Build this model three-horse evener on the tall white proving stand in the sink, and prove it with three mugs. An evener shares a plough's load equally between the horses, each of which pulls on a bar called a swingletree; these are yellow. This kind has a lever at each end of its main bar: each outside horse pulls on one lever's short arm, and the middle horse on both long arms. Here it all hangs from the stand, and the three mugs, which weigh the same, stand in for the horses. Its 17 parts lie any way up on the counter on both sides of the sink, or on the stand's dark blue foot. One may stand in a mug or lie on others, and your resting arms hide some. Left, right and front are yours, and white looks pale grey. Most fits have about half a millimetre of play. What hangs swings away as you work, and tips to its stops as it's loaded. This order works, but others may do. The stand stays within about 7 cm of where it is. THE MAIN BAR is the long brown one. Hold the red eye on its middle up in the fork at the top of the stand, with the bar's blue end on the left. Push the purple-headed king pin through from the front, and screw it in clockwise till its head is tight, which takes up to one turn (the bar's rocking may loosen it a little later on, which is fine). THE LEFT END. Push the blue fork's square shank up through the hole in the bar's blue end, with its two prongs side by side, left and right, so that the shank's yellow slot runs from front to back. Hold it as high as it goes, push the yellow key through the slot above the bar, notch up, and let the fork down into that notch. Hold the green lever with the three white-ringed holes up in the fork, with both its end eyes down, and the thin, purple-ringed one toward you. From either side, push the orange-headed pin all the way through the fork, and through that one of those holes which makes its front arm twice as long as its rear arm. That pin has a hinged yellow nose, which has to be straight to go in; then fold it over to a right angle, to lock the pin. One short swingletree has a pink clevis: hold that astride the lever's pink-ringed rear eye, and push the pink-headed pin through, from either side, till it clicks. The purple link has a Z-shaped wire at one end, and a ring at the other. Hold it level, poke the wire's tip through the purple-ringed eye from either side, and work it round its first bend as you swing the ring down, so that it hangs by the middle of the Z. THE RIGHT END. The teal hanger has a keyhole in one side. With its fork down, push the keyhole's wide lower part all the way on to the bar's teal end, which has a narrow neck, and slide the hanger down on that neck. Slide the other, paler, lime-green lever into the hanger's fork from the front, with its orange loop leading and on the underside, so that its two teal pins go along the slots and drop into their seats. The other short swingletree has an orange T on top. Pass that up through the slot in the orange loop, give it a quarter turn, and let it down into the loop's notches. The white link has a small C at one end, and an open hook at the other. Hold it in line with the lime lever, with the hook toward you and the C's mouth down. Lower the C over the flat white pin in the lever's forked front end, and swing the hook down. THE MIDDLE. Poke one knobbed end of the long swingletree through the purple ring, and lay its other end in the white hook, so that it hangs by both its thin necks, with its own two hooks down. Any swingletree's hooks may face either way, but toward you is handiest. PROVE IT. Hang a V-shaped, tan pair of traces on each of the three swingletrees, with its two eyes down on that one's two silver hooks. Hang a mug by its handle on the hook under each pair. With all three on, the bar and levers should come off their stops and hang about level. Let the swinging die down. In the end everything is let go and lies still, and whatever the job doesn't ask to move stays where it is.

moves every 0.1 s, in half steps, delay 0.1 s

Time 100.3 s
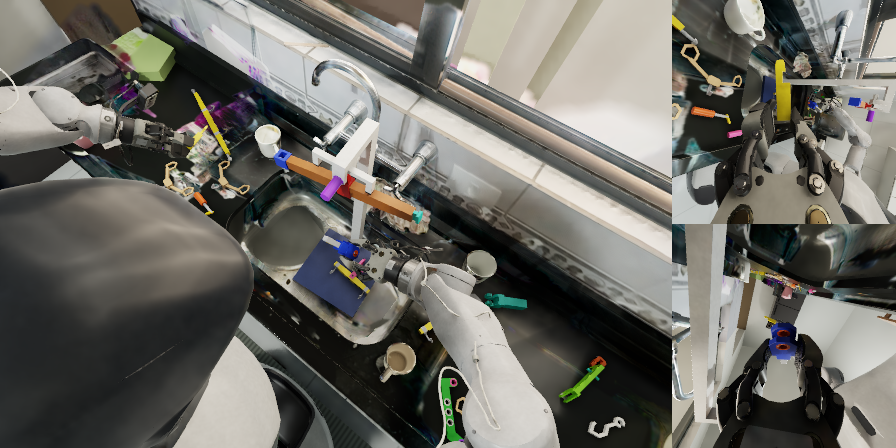C564 R504705334421527555454534418035e552635241 L416678387586549515551416483018e346594320

R466482527501498514490 L535480480496502488490
R467482529499500516490e492526516 L536480479496502488490
R461472541496502522490e487532519 L548472470493504483490
R450464546496502525490 L559466465490504480490
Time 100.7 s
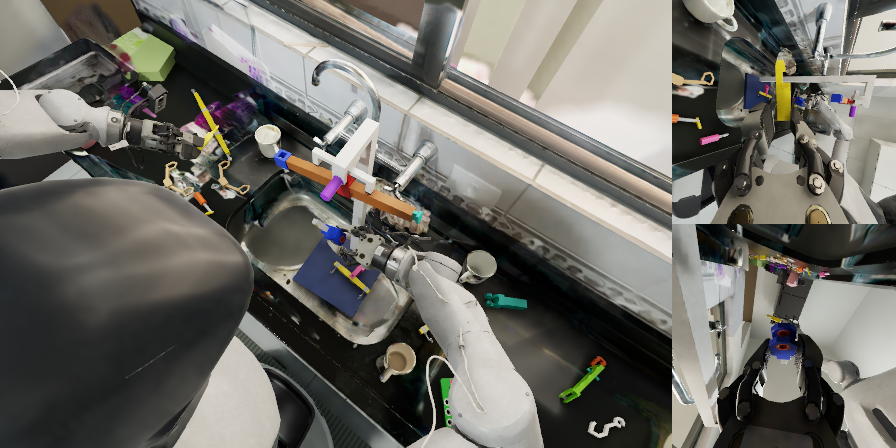C564 R496701341418517555449526418035e549639246 L425672382591540511541410485018e345595319

R467478529498500514490 L535480477495502489490
R467478529499500516490 L536478479495504489490e504498502
R461472541496502522490 L547470473493504483490
R448466548496502525490 L556468465492504481490
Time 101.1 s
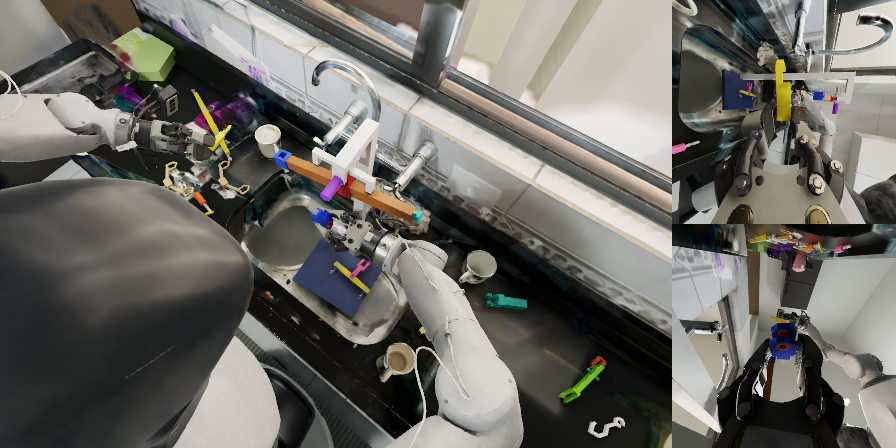C564 R489695348418507557445517418035e546643251 L434666378595530508531406489018e344595319

R465480530498500514490e486530515 L535482477495502489490
R466480527497500517490e484534512 L536480479495504489490
R463468541496504525490 L550470474493504483490
R451464548496502525490 L559464465490504480490
